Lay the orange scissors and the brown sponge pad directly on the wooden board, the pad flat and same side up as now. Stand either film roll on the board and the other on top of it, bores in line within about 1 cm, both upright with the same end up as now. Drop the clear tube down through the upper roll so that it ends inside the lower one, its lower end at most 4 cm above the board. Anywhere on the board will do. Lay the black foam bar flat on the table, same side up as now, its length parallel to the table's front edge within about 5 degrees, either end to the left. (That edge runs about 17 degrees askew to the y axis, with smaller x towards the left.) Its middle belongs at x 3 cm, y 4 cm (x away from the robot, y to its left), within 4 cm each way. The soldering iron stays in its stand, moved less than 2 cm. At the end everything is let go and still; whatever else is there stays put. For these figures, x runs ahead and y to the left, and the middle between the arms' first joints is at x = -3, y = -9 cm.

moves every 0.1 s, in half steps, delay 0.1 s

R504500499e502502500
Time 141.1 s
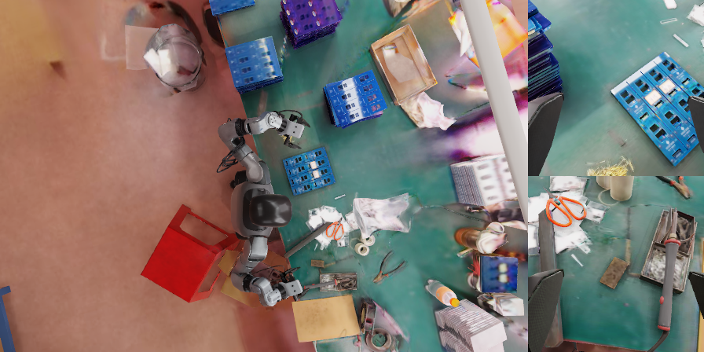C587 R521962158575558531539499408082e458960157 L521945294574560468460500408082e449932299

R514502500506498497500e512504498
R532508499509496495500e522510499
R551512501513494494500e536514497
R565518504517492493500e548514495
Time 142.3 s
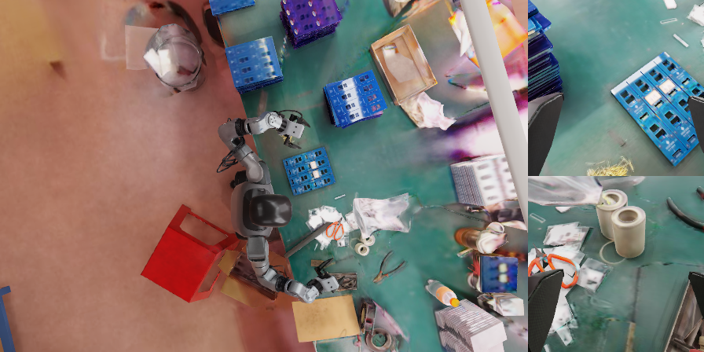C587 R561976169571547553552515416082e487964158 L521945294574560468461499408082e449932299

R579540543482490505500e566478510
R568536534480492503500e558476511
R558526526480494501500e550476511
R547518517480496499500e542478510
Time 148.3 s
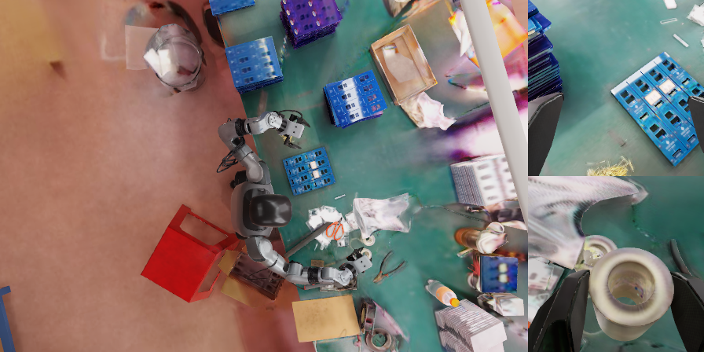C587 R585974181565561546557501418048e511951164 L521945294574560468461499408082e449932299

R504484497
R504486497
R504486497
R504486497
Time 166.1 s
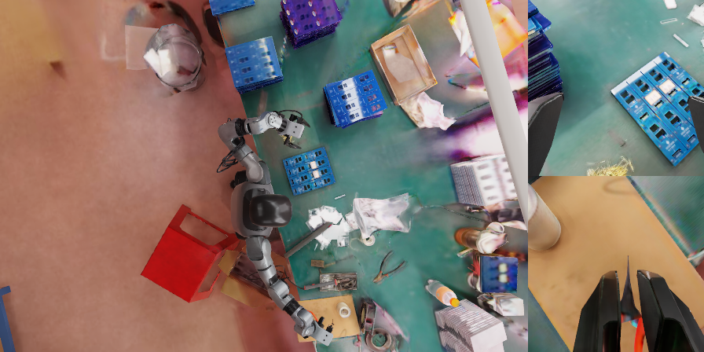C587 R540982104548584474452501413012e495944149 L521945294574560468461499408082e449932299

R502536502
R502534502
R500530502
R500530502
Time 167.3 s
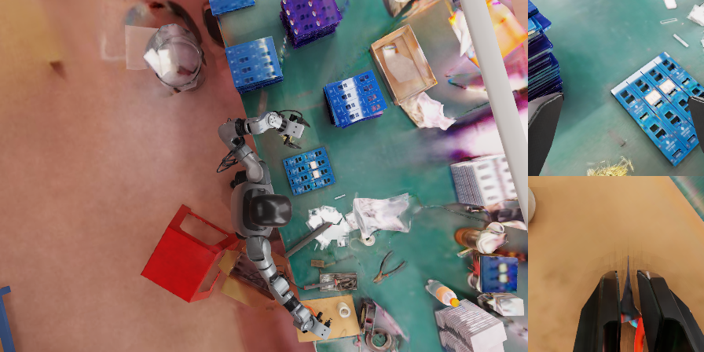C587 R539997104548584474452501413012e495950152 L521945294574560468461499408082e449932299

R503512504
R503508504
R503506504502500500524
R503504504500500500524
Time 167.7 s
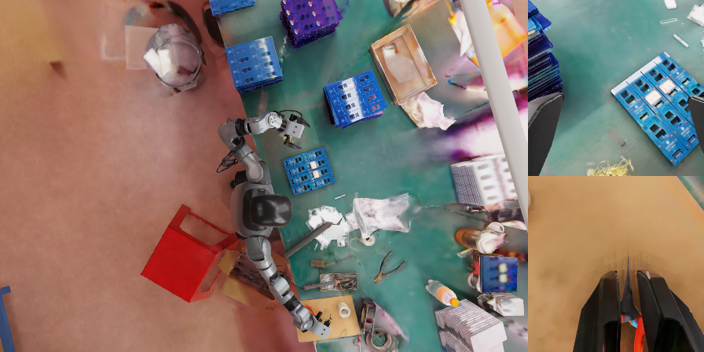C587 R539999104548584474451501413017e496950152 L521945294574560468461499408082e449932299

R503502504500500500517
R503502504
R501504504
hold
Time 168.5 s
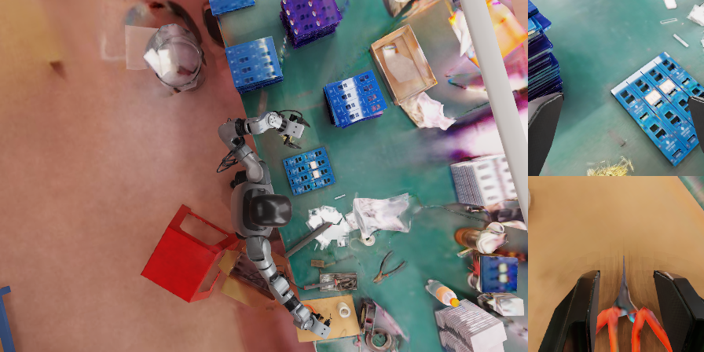C587 R539998104547584473451499413034e495950152 L521945294574560468461499408082e449932299

R497468505500500500513
R496464503500500498513
R494462503500500498506
R494462503
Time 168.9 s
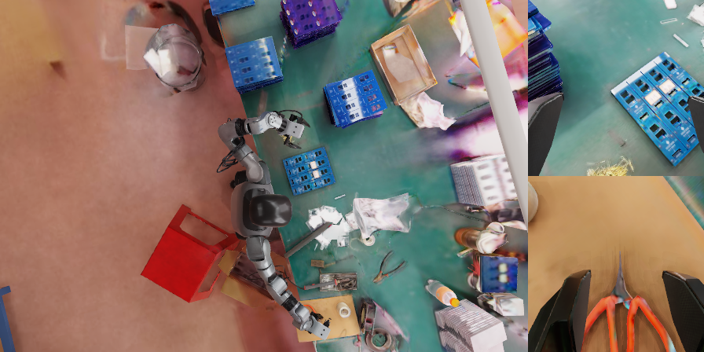C587 R537993104547584473451499413046e493951151 L521945294574560468461499408082e449932299

R498474502
R500486500
R500496500
hold
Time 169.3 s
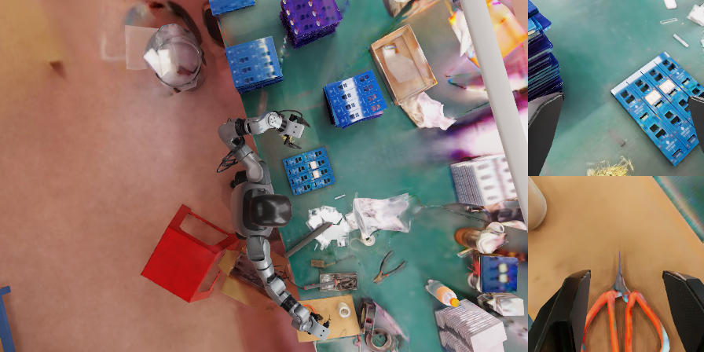C587 R537990105547584473451499413046e492950150 L521945294574560468461499408082e449932299

R500496498
R500496498
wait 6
R502498500e500498500
R506494497494496499500e498500498
R515488494484492498500e492504499
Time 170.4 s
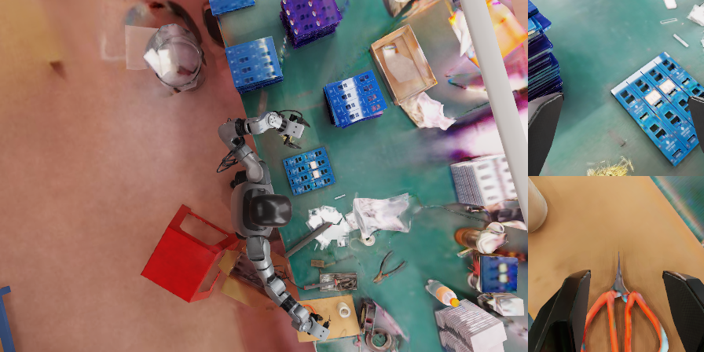C587 R537989105548584473451500413046e492950150 L521945294574560468461499408082e449932299

R527478494475486494500e486506498
R540470498468482491500e481506497
R550464507464476487500e477506497
R560460521463472485500e475506496
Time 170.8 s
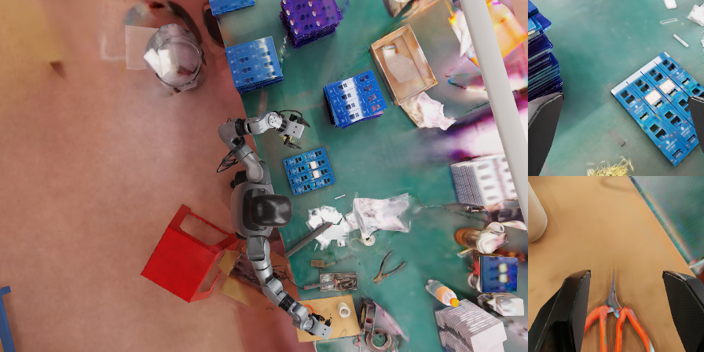C587 R541986103552578465458488410046e489951150 L521945294574560468461499408082e449932299

R565460541465470481500e473506496
R566464561468468478500e469506497
R561472584476466477500e467506497
R554480605484466476500e467502497
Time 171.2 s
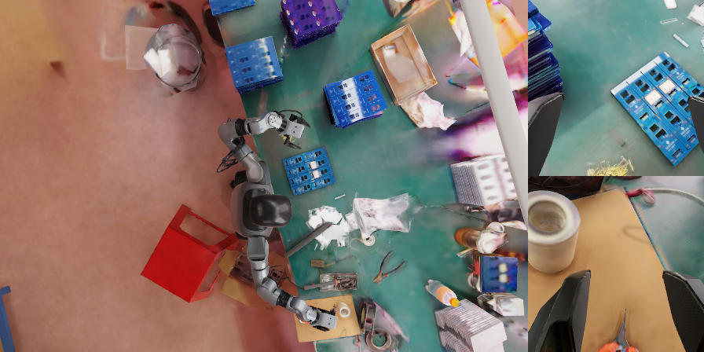C587 R550982110565565461472472408046e483952149 L521945294574560468461499408082e449932299

R542490621494470477500e465502497
R526498632505472479500e465500497
R508506636515478482500e465500499
R492514633522484487500e465498499
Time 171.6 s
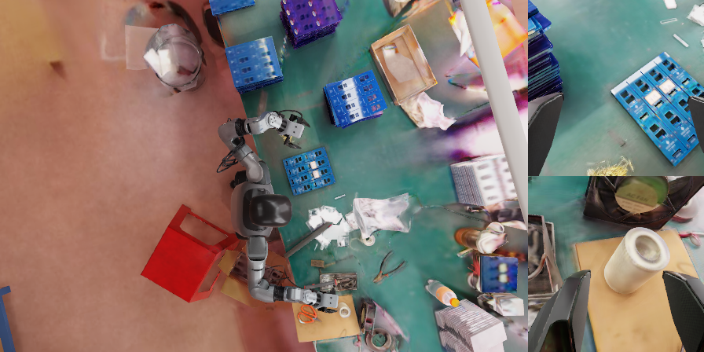C587 R555982130578556471486471405046e477952148 L521945294574560468461499408082e449932299

R477518629527488492500e470496500
R465520616530494498500e472496500
R459518603531498501500e474496500
R456516587529502504500e478496501
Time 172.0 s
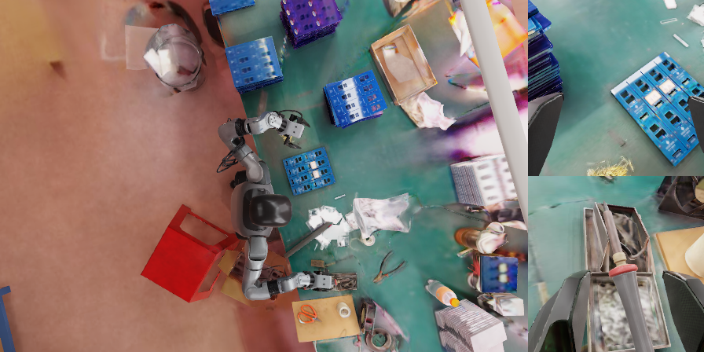C587 R550986151581557485492485401046e471951148 L521945294574560468461499408082e449932299

R460514569525504506500e480496501
R467510551521504507500e486498502
R478506532513504504500e490500501
R490502514506502501500e494502501
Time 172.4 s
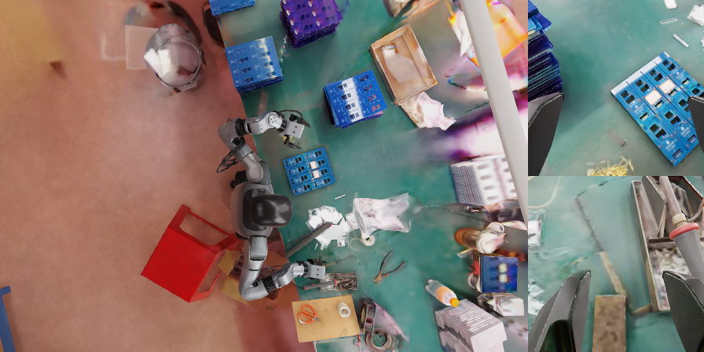C587 R543989164578563493491499400046e468950148 L521945294574560468461499408082e449932299

R496500503
hold
hold
R502496498
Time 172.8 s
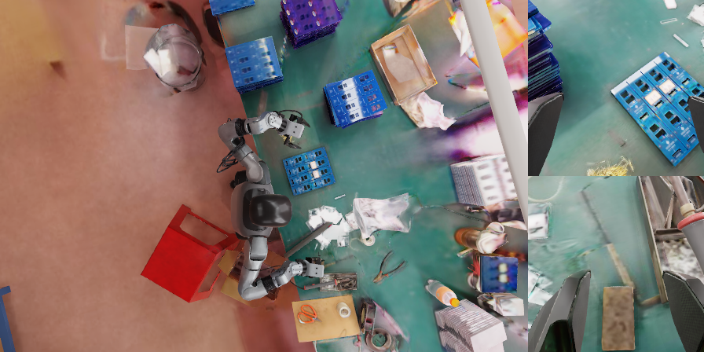C587 R542989164577563493491500400046e467950148 L521945294574560468461499408082e449932299

R502496498
R502496498
hold
hold
hold
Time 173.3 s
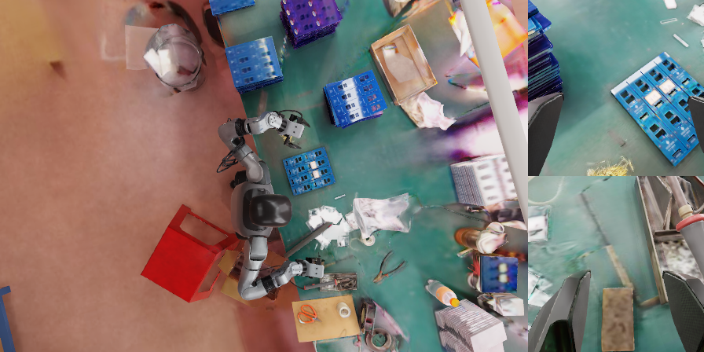C587 R542989164578563493490500400046e467950148 L521945294574560468461499408082e449932299

hold
R496510503
R490522503
R486530504
R484532502
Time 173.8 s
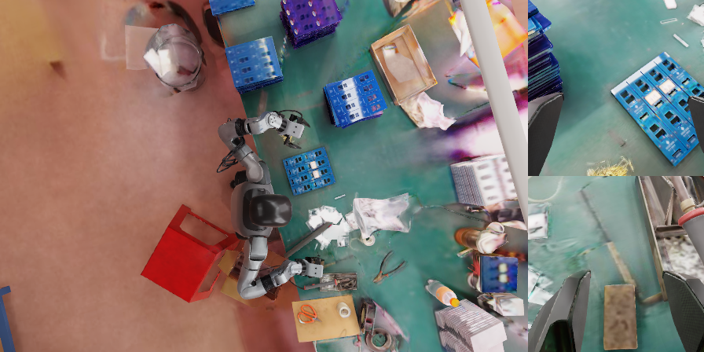C587 R541991164578562493490501401046e466951149 L521945294574560468461499408082e449932299

R484532502
R484534502
R484532502
R490534501
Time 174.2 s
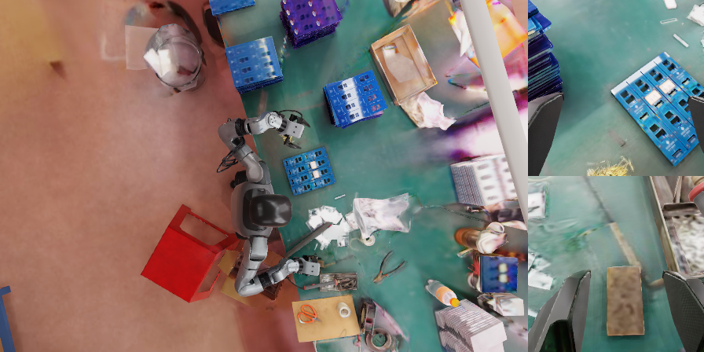C587 R538996165578562492489501401046e463954151 L521945294574560468461499408082e449932299

R494536501
R498532500
R498522500
R498516500
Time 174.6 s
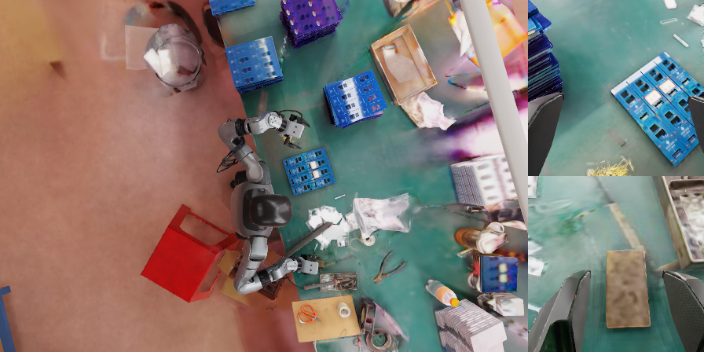C587 R538999165578562492489501401046e462956153 L521945294574560468461499408082e449932299

R498512500
R500508502
R500504502500500500460
R498504502500500500460
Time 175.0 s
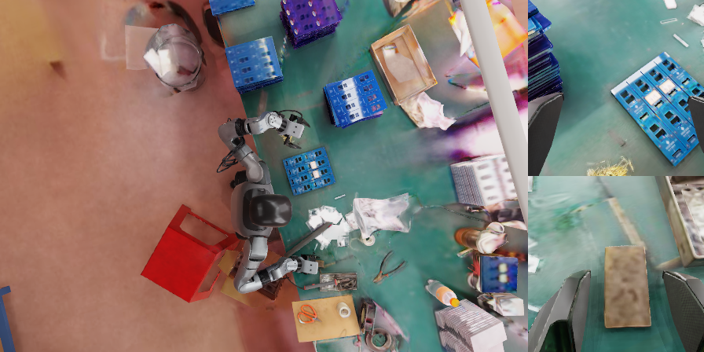C587 R538999165578562492489501401039e463957153 L521945294574560468461499408082e449932299

R498504502500500502469
R498504502498500502473
R496504503500500502473
R496504503500498502473
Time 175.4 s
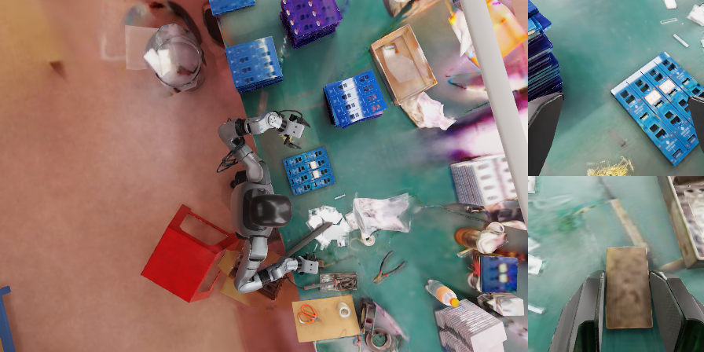C587 R538999165578562492489501401028e463957153 L521945294574560468461499408082e449932299

R498492502
R498480500
R498468500
R502468500
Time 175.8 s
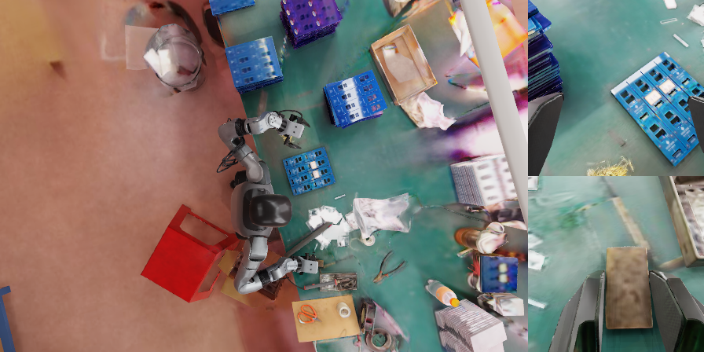C587 R537999165577563493491500400028e463956152 L521945294574560468461499408082e449932299

R508468501
R516468498
R520464497
R520464499
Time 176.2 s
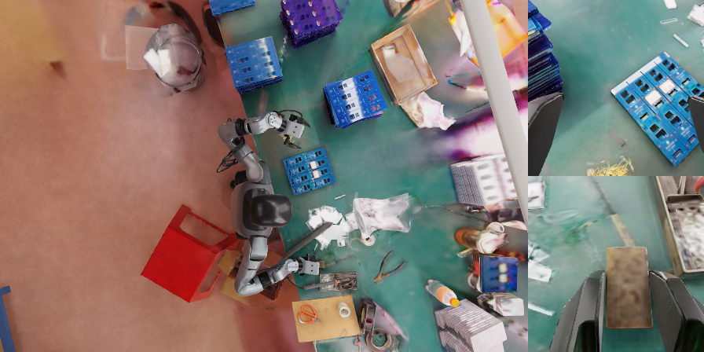C587 R539996165577563493491500400028e464953151 L521945294574560468461499408082e449932299

R518466499
R518466499
R518466497
R520464497
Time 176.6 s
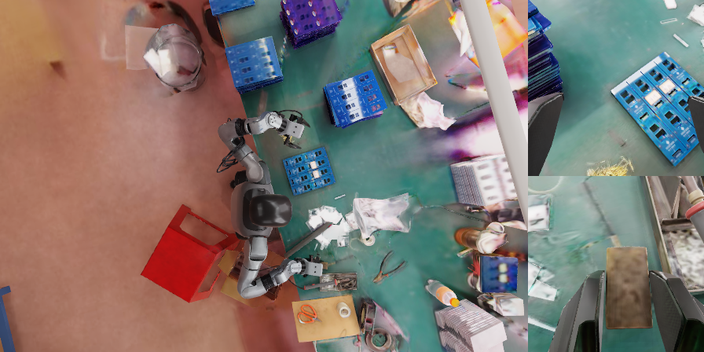C587 R541991165577563493491500400028e467952149 L521945294574560468461499408082e449932299

R520464497
R518466497
R512476496
R508486497
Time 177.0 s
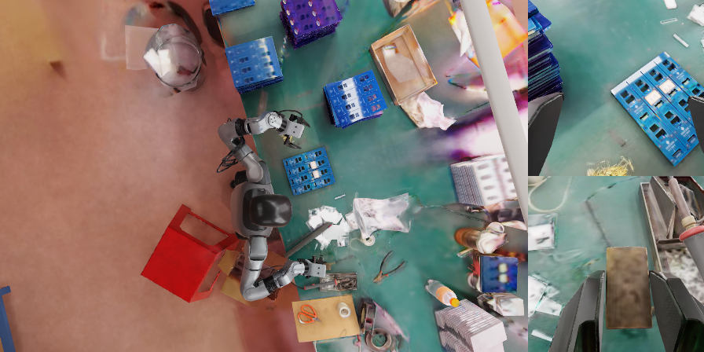C587 R544987165577563493491501400028e470950148 L521945294574560468461499408082e449932299

R506490497
R506490497
R506490497
R506490497
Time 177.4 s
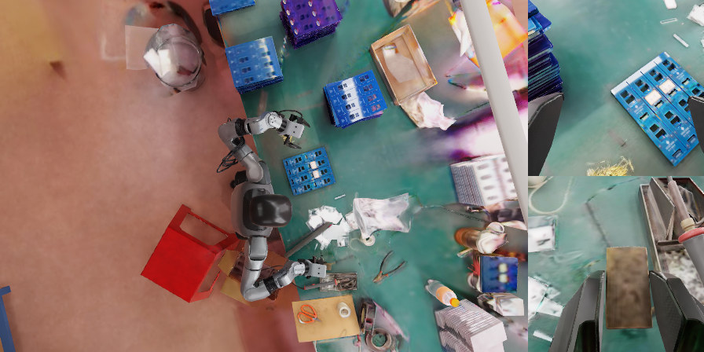C587 R544986165577564493491501400028e470949148 L521945294574560468461499408082e449932299

R506492497
R504496497
hold
hold
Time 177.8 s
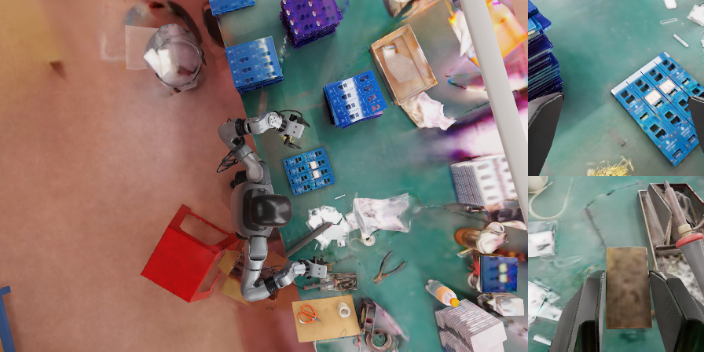C587 R545985165578563493490501400028e470949148 L521945294574560468461499408082e449932299

hold
R504498487498506500490e502502500
R516496455496518499490e508502501
R525492413494534499490e514504500
R527490373494550499490e518504501
R522484349496560499490e522506501
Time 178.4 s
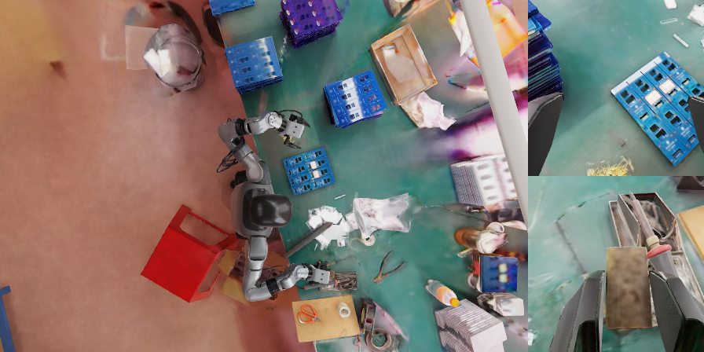C587 R548984155577561481478497403028e472949147 L521945294574560468461499408082e449932299

R509484341500566500490e524504500
R496486351504564499490e527504502
R485490371508558501490e524502500
R479496400510548500490e518502501
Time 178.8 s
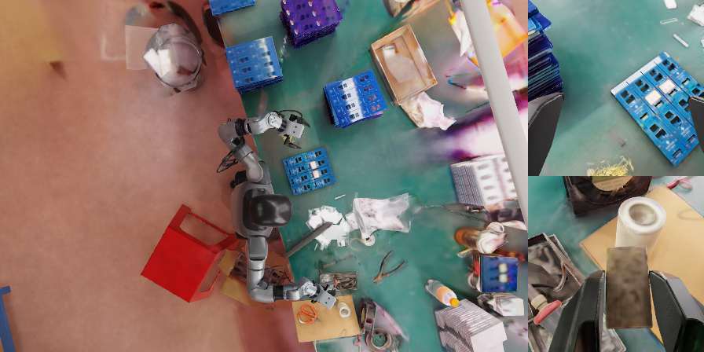C587 R550980126563561451440497420028e477950148 L521945294574560468461499408082e449932299

R482500436508532501490e512500500
R490502471504516501490e506500501
R497500492502506500490
hold
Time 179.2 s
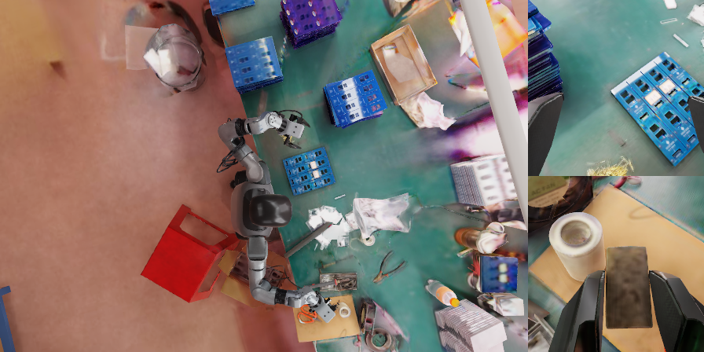C587 R548981119555563445430499429028e479950148 L521945294574560468461499408082e449932299

hold
hold
R502512500
R502524500
R500532500
